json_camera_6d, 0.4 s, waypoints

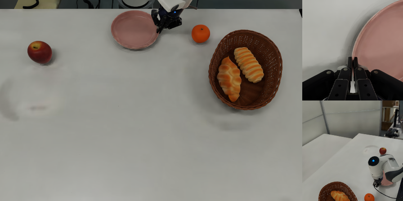R 34 -290 928, -35 36 87, -94 -19 -30, 5. Camera 751, 3 -42 -91
{"arm": {"position": [0.034, -0.290, 0.928], "rotation": [-0.053, 0.913, -0.405, -0.937, -0.186, -0.296], "gripper": 0.005}}

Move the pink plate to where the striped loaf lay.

{"arm": {"position": [0.033, -0.299, 0.892], "rotation": [-0.056, 0.909, -0.414, -0.936, -0.192, -0.295], "gripper": 0.000}}
